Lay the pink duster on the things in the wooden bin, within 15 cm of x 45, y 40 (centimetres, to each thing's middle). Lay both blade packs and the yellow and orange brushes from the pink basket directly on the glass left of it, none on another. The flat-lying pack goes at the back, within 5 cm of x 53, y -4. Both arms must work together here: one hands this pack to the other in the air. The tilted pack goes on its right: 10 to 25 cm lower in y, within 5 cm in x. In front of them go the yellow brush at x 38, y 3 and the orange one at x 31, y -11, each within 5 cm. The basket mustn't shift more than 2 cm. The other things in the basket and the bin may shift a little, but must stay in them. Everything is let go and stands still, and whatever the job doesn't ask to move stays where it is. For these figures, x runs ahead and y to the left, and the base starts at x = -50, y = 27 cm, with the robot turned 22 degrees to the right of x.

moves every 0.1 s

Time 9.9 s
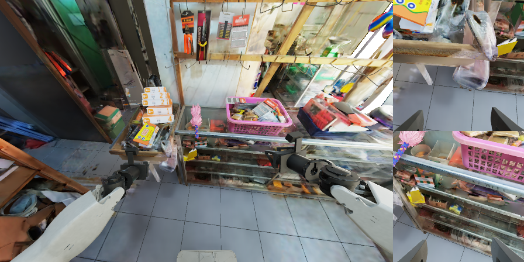C546 R576609332478551583597500525053e658603208 L430638334499564577600500501057e379611197 E500546

B514485502
B514485502
B514485501
B514485502
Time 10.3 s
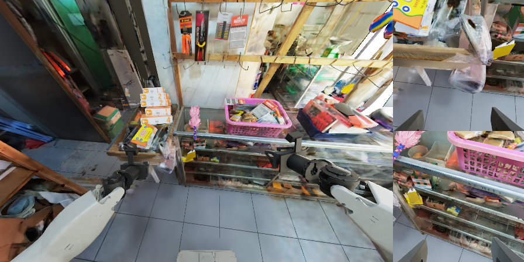C546 R579610327480551584597500523053e659604201 L433639331500564577600500499057e379613196 E500546

B514485502
B514485502
B514485502
B514485501
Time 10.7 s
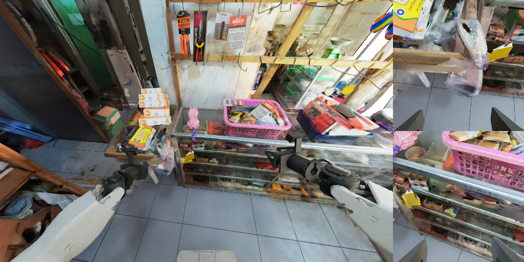C545 R578610329479551583597500524053e660604204 L432639331499564577600500501057e380612195 E500546

B514485501
B514485501
B514485502
B514485502
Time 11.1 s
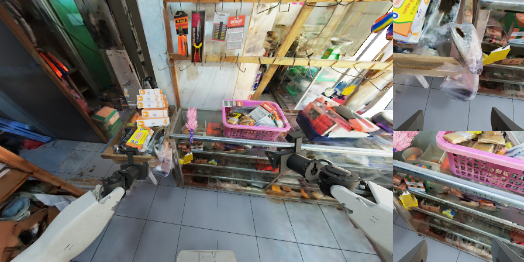C545 R578609332479551583597500525053e660603207 L432638334499564577600500501057e380612197 E500546

B514485502
B514485502
B514485502
B514485502
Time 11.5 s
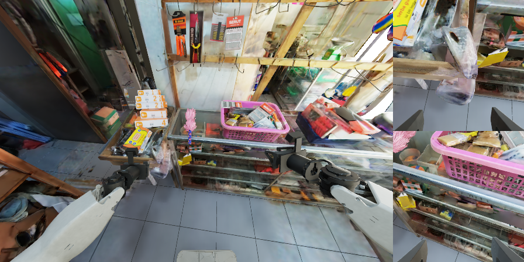C546 R575610331479551583597500525053e657605206 L430639332499564577600500501057e378613196 E500546

B514485502
B514485502
B514485501
B514485501
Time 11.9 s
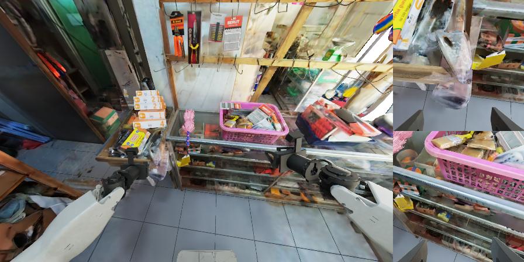C546 R577611327480551583597500523053e658606201 L432640330500564577600500500057e378614195 E500546

B514485502
B514485502
B514485502
B514485502
